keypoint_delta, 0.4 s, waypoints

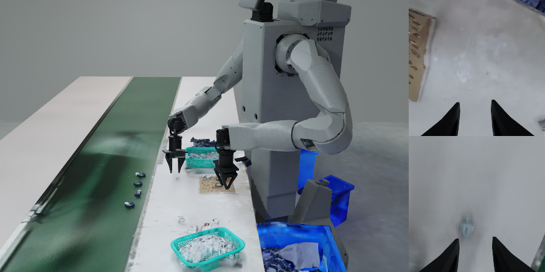R -131 844 1859, -1 98 -22, -96 -7 -27, 34. L 83 802 1630, 0 100 8, 39 7 -92, 32. Camera 886, 0 34 94, 100 0 0

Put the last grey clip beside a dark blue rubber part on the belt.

R508528501509499500500500498 L500500500499500504502501496
